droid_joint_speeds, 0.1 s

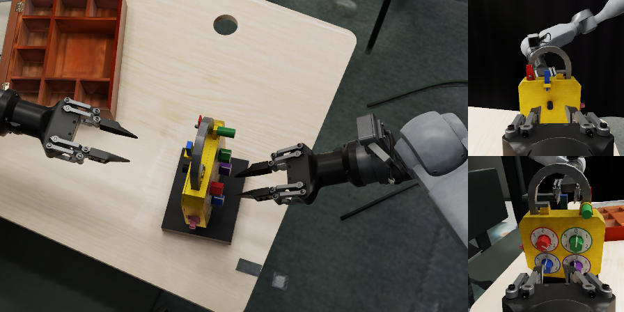R joints 0 72 -56 60 48 4 -70, 415 154 111, -40 83 -39, 91 40 -9, 33. L joints 48 -16 10 -67 -71 -29 84, 383 330 166, 17 -97 -20, -98 -18 2, 40. Camera 108 33 1015, 35 15 -92, 40 -92 0

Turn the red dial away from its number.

[0.11, -0.03, -0.19, 0.07, 0.15, 0.03, -0.04, 0.63, 0.00, 0.00, 0.00, 0.00, 0.00, 0.00, 0.00, 0.54]
